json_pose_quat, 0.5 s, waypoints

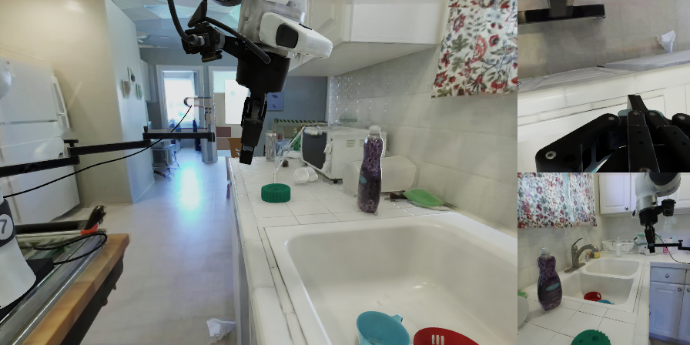R 421 17 418, -16 24 -96, 19 96 21, 0. Camera 364 -405 498, 18 95 -25, 98 -19 -1
{"arm": {"position": [0.421, 0.017, 0.418], "rotation": [0.091, -0.085, -0.986, -0.113], "gripper": 0.000}}

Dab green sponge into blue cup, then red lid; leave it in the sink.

{"arm": {"position": [0.487, 0.204, 0.359], "rotation": [0.049, -0.050, -0.993, -0.091]}}
